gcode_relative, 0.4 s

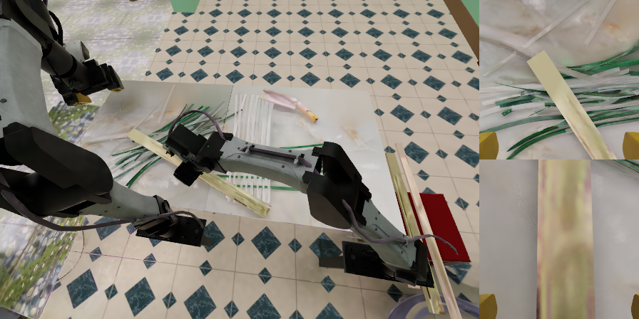R 194 278 68, 22 54 -82, 93 -38 0, 76. L 276 489 285, 36 25 -90, 57 -82 0, 70. Camera -55 36 619, 46 14 -88, 16 -98 -7

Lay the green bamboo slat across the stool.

T1 G91 G1 X0.7 Y1.4 Z-13.2 A-0.5 B0.3 C0.0 S76.2
